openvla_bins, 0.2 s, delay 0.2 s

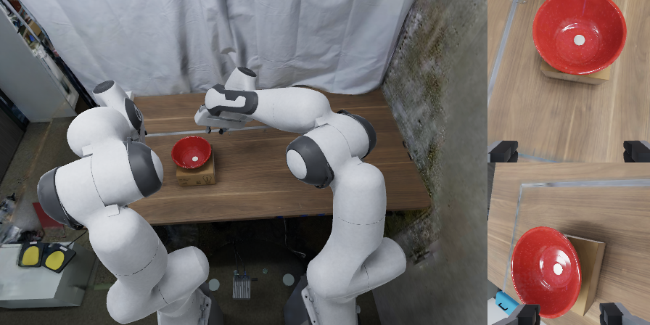R -111 -123 1161, -43 62 65, 84 2 54, 44. L -375 -80 1129, 17 53 83, 25 80 -55, 78. Camera 1125, -2 -55 -83

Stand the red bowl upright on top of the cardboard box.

done
